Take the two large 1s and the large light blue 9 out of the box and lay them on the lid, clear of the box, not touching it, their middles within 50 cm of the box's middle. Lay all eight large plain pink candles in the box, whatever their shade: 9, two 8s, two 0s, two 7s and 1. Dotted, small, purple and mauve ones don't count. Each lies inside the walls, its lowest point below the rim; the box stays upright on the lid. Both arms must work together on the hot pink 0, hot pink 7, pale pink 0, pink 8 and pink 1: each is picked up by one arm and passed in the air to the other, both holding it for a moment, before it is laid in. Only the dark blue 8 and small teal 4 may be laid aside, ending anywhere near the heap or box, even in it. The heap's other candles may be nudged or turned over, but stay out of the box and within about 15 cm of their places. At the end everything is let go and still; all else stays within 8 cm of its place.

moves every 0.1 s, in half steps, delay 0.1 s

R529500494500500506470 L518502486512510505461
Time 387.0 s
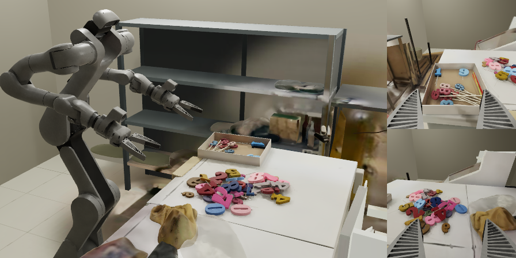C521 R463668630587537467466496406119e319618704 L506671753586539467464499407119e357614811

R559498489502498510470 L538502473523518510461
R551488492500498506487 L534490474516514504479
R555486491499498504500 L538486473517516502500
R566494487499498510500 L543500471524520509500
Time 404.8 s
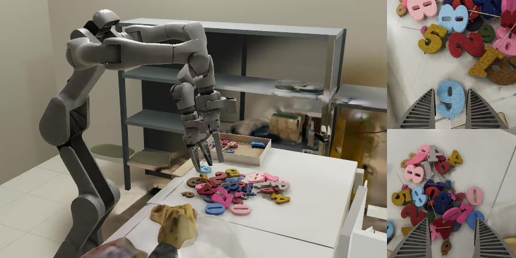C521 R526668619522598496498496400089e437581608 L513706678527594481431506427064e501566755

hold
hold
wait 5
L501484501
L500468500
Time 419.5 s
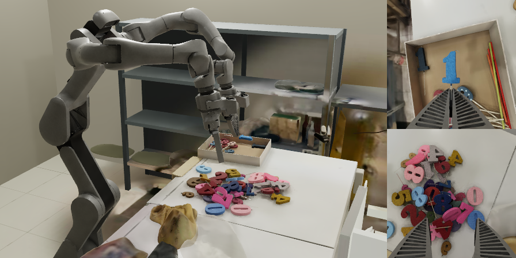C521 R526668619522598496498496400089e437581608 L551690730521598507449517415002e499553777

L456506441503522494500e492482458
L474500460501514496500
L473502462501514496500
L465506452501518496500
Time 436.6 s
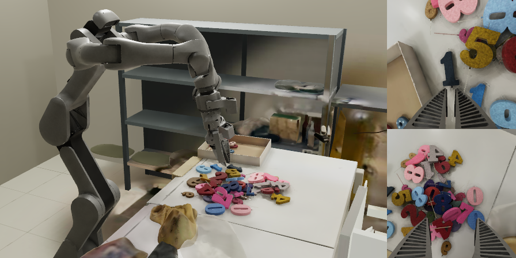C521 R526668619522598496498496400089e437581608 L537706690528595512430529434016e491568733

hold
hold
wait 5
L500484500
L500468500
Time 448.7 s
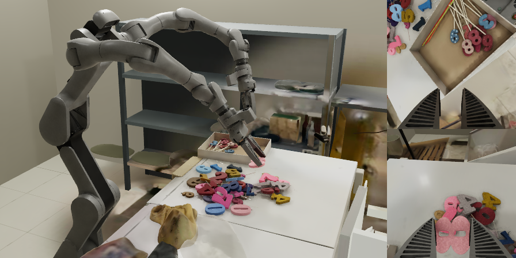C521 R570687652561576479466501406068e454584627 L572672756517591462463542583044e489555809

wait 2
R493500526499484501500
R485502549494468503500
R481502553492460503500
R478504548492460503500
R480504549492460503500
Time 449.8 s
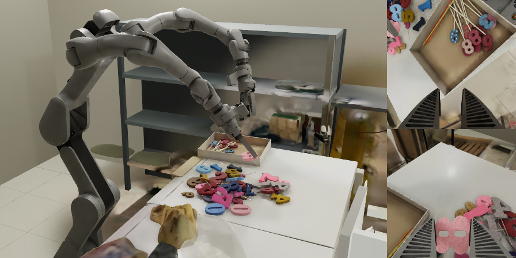C521 R564687673562578504515492401068e452577625 L572672756517591462463542583044e489555809

R477508555493462505500
R478510551490460505500
R481510548490460505500
R481510545492462503500e508500512
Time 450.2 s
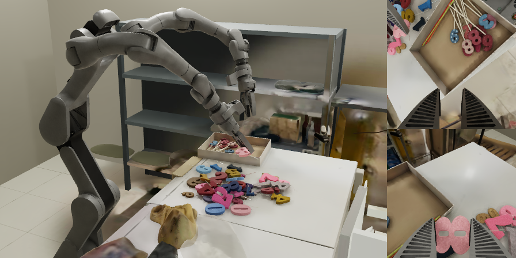C521 R560688686557580518542490410068e453575627 L572672756517591462463542583044e489555809

R481510545492462503500e509504514
R481510553493462505500
R481512556493460505500
R480512555492460503500
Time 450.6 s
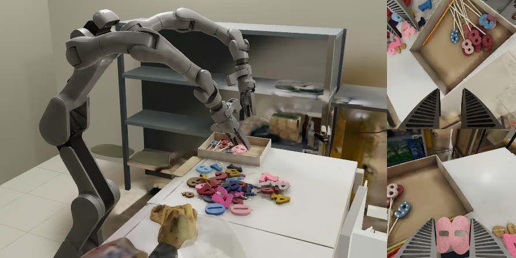C521 R556689697548583528565488425068e455575631 L572672756517591462463542583044e489555809

R478516548492462503500
R479516546492462503500
R484516547492462503500
R484522545493466502500e514528529
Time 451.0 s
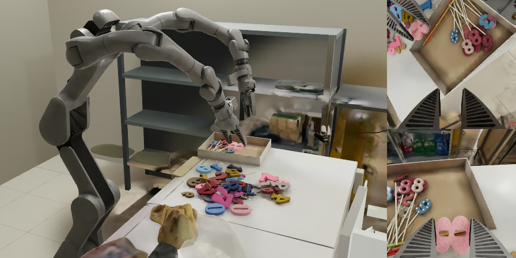C521 R552690708537585536583486446068e459575637 L572672756517591462463542583044e489555809

R485530537493470502500e514536526
R486536533497478503500
R491536524497484503500
R492530517499488501500
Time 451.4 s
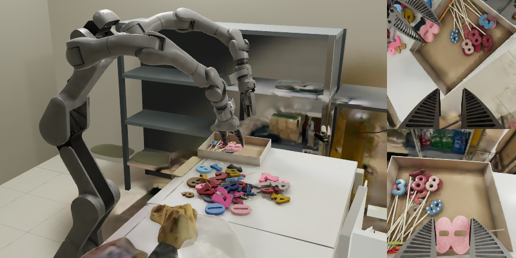C521 R549695715529587539591486462068e461580642 L572672756517591462463542583044e489555809

R495530506497492500500
R496530499
R497526497
R497522494
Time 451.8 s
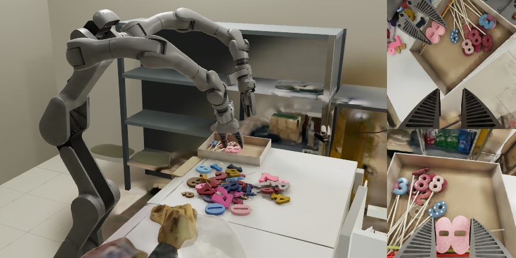C521 R549699718528587540593486466068e462583644 L572672756517591462463542583044e489555809

R497522494
R498522496
R500522494499496499500
R500518494
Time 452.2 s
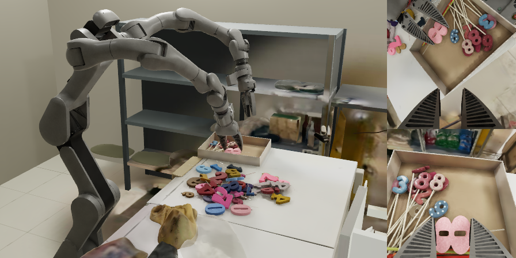C521 R548701718527587540593486466068e462585645 L572672756517591462463542583044e489555809

R497514494499498501514
R497510494499498501511
R498510493499498499506
R498510493
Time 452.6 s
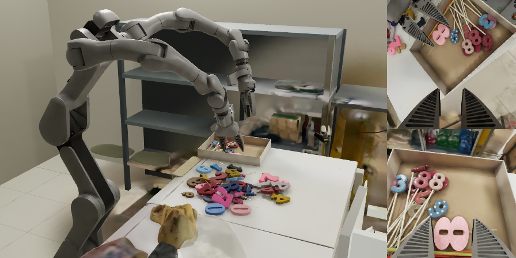C521 R549702718527587540593486467078e462586645 L572672756517591462463542583044e489555809

R497510492
R497510492
R497510492
R498508493
R498508493
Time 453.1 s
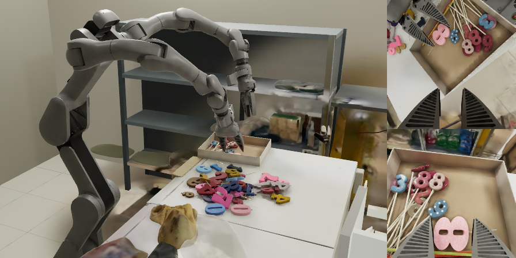C521 R549702718527587540593486467078e462586645 L572672756517591462463542583044e489555809

R497506497
R497506497
R497506497
R498506496
R498506496
R499504499
R500504497
R500504497
R500504497
R500502497
R500502497
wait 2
R500484497
R499466499
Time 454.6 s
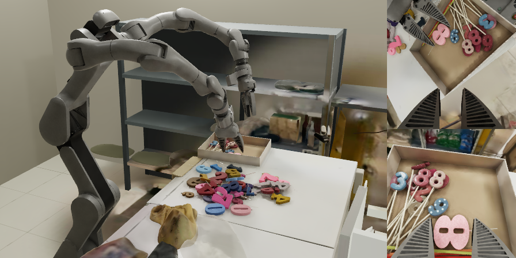C521 R548703718527587540594486468078e462586645 L572672756517591462463542583044e489555809

R501440496499504501495
R503424494500508503495
R511438483503522503492
R514466467504534501492e489488471
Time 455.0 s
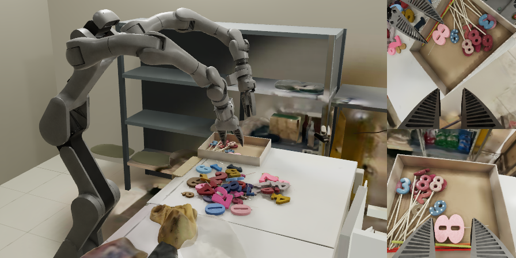C521 R549693716528588538592486464071e461579643 L572672756517591462463542583044e489555809

R514484458503538503495e490502469
R508492456503540506500
R508496456503542506500
R508494459504540504500
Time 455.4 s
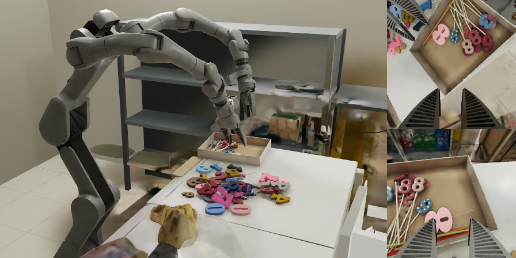C521 R552690707537588531579488440065e459578638 L572672756517591462463542583044e489555809

R508494459504540504500
R508494459504540504500
R508496461504540501500
R508496461504540501500e492526479
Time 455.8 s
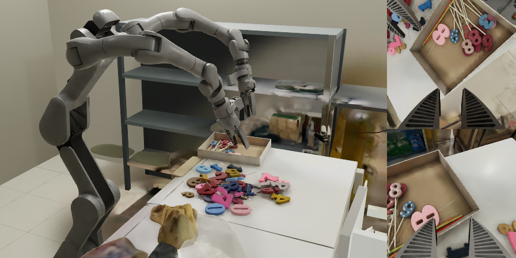C521 R555689697544587521559490420065e458579635 L572672756517591462463542583044e489555809

R507496463507538501500e491530478
R502504459509538502500
R507502460508540500500
R514496467508540497500
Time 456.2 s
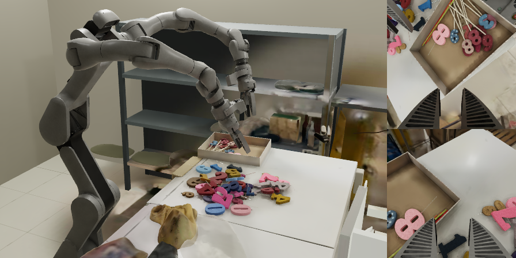C521 R557689687548587511534493406065e456584631 L572672756517591462463542583044e489555809

R513498465510538495500
R513498465510538495500
R511498464511540494500
R513498465512540492500e486538482
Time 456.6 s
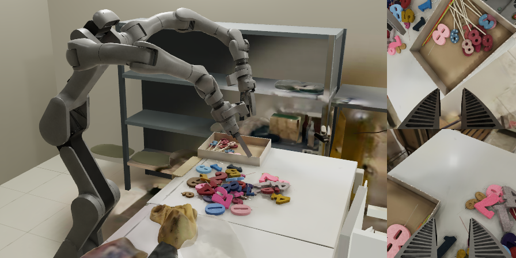C521 R560689678553585501507496400065e454588627 L572672756517591462463542583044e489555809

R511502464512538492500e485540484
R510508463512538492500
R510506463512540492500
R511502464512540492500
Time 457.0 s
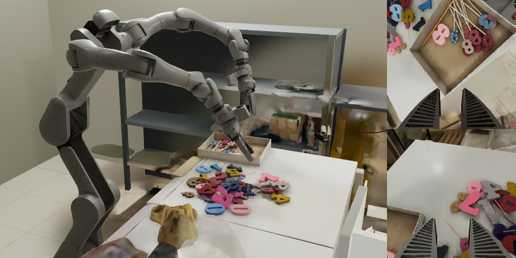C521 R563689669557581491480503402065e451594625 L572672756517591462463542583044e489555809

R513506465511536494500
R513510468511534494500e503510508
R514522472508528494500e506508514
R516526477504520496500
